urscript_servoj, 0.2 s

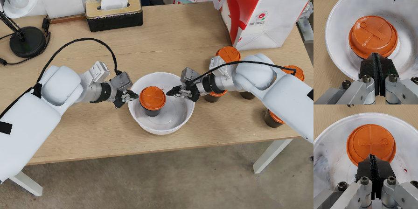R joints 30 47 -67 74 66 -24 -42, 636 -48 148, 26 72 -64, 94 -33 0, 0. L joints -43 -52 83 -74 -73 29 42, 637 58 152, 23 -61 -76, -94 -35 0, 0. Camera 175 54 1004, 44 -6 -89, -13 -99 0
servoj([0.5220, 0.8267, -1.1727, 1.2868, 1.1438, -0.4209, -0.7248]) # right
rq_move(255) # right
servoj([-0.7557, -0.9071, 1.4438, -1.2830, -1.2714, 0.4988, 0.7337]) # left
rq_move(255) # left

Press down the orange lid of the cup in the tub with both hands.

servoj([0.5192, 0.8429, -1.1740, 1.2713, 1.1456, -0.4179, -0.7223]) # right
servoj([-0.7496, -0.9218, 1.4443, -1.2709, -1.2766, 0.4968, 0.7272]) # left
